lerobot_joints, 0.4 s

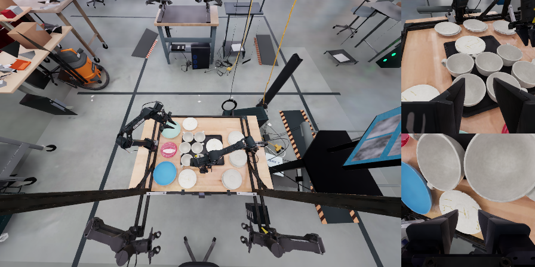R joints 19 123 97 -37 1 -71, -164 36 113, -12 48 -87, -4 -88 -47, 30. L joints 64 70 56 -60 60 71, 130 224 241, -27 -84 -47, -95 30 2, 32. Camera -301 4 1055, 41 0 -91, 0 -100 0
{"right_j1.pos": 18.8, "right_j2.pos": 122.7, "right_j3.pos": 97.0, "right_j4.pos": -36.8, "right_j5.pos": 1.4, "right_j6.pos": -70.6, "right_grip.pos": 37, "left_j1.pos": 63.5, "left_j2.pos": 69.7, "left_j3.pos": 56.0, "left_j4.pos": -60.2, "left_j5.pos": 60.2, "left_j6.pos": 70.6, "left_grip.pos": 40}

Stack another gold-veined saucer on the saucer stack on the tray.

{"right_j1.pos": 24.0, "right_j2.pos": 125.4, "right_j3.pos": 96.6, "right_j4.pos": -30.8, "right_j5.pos": 4.9, "right_j6.pos": -74.8, "right_grip.pos": 37, "left_j1.pos": 63.5, "left_j2.pos": 69.7, "left_j3.pos": 56.0, "left_j4.pos": -60.2, "left_j5.pos": 60.2, "left_j6.pos": 70.6, "left_grip.pos": 40}
